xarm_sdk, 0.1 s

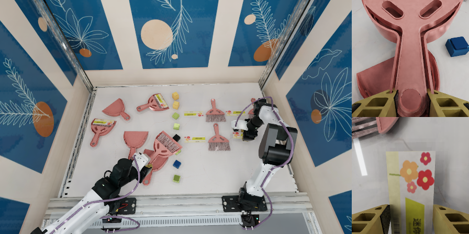R 336 -363 45, 0 18 -98, 99 -11 -2, 40. L 177 147 75, 60 -58 -55, -70 -72 0, 23. Camera -140 6 974, 55 0 -84, -2 -100 -1
right.set_servo_cartesian([336.3, -363.1, 45.5, -179.0, -10.1, 83.7])
right.set_gripper_position(363)
left.set_servo_cartesian([176.7, 146.8, 75.3, 179.5, -56.4, -43.7])
left.set_gripper_position(213)

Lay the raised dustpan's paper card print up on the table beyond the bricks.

right.set_servo_cartesian([339.0, -365.0, 21.7, -179.6, -11.5, 89.3])
right.set_gripper_position(323)
left.set_servo_cartesian([176.5, 147.2, 73.8, 179.4, -55.8, -43.5])
left.set_gripper_position(0)
